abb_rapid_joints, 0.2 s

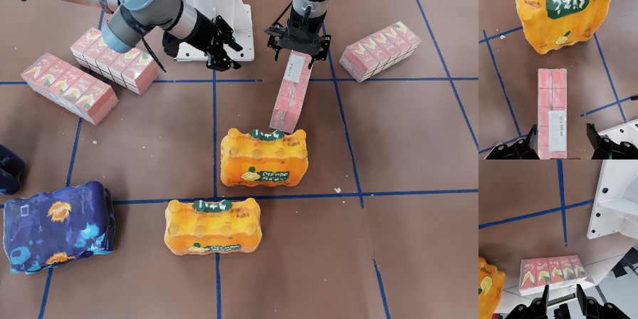R joints 17 -60 99 -40 111 -166, 255 58 160, -7 71 -70, -96 14 23, 51. L joints -23 -109 -127 -78 -106 -55, 281 207 163, 0 0 -100, -34 -94 0, 88. Camera 852 -4 791, -42 7 -90, 6 100 5
T_ROB_R: MoveAbsJ [17.0,-60.0,99.2,-40.2,110.7,-165.7], vmax, fine, tool0;
T_ROB_R: g_MoveTo 50.7;
T_ROB_L: MoveAbsJ [-23.0,-109.0,-126.6,-78.3,-106.1,-55.0], vmax, fine, tool0;
T_ROB_L: g_MoveTo 87.6;

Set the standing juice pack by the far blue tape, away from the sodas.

T_ROB_R: MoveAbsJ [18.4,-63.6,107.5,-45.4,112.0,-166.0], vmax, fine, tool0;
T_ROB_R: g_MoveTo 87.4;
T_ROB_L: MoveAbsJ [-24.6,-108.0,-126.9,-78.6,-107.2,-54.1], vmax, fine, tool0;
